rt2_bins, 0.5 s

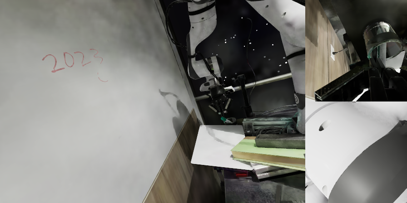R 309 -189 77, -1 60 -80, -96 22 18, 6. Camera 212 608 451, 50 -85 -19, -83 -40 -39

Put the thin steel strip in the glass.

0 128 128 128 128 128 128 254
